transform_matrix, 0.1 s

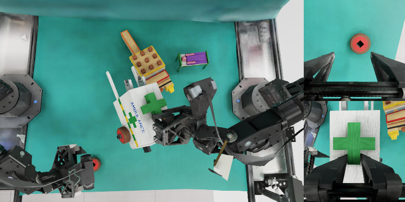R -84 -59 279, 35 61 -71, 37 -79 -50, 22. L -230 182 93, 10 -32 -94, -99 -14 -6, 65. Camera -145 -12 826, 18 -5 -98, 0 -100 5
right matrix: 0.860 0.368 0.353 -0.084 0.086 -0.787 0.612 -0.059 0.503 -0.496 -0.708 0.279; gripper: 0.022
left matrix: 0.117 -0.988 0.099 -0.230 -0.937 -0.143 -0.317 0.182 0.328 -0.056 -0.943 0.093; gripper: 0.065

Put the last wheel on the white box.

right matrix: 0.860 0.369 0.354 -0.083 0.086 -0.787 0.611 -0.059 0.504 -0.495 -0.708 0.279; gripper: 0.000
left matrix: 0.121 -0.991 0.057 -0.238 -0.952 -0.132 -0.277 0.185 0.282 -0.021 -0.959 0.077
